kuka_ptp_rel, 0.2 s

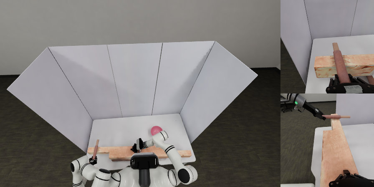R joints 99 110 128 -70 -76 48 -163, 281 94 157, 1 72 -70, 100 -2 0, 0. L joints -28 -75 -121 80 52 -95 174, 222 460 160, 79 -2 -61, -3 -100 0, 30. Camera -77 34 1421, 66 -4 -75, -5 -100 1

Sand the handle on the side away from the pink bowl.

L: PTP_REL {A1 -0.76, A2 -0.70, A3 -0.52, A4 2.99, A5 -0.63, A6 -1.00, A7 2.67}
L: GRIP(0.0)
